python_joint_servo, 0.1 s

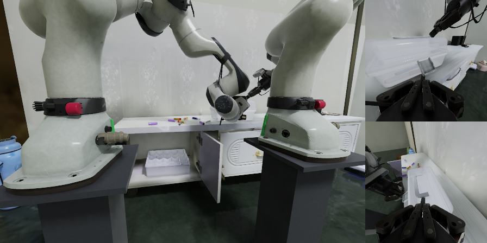R joints -106 43 68 -129 7 127 -113, 458 -462 468, 22 73 -65, 95 -32 -3, 0. L joints -39 54 -28 -108 154 121 -149, 379 -352 350, 73 -61 -31, -64 -77 2, 0. Camera -405 121 498, 96 -19 -19, -19 -98 0
right.servo_j([-1.842, 0.754, 1.195, -2.244, 0.125, 2.216, -1.967])
right.gripper.move(0.000)
left.servo_j([-0.684, 0.949, -0.492, -1.877, 2.687, 2.108, -2.608])
left.gripper.move(0.000)

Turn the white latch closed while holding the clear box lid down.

right.servo_j([-1.840, 0.748, 1.190, -2.271, 0.105, 2.268, -1.991])
left.servo_j([-0.691, 0.936, -0.499, -1.870, 2.668, 2.119, -2.578])
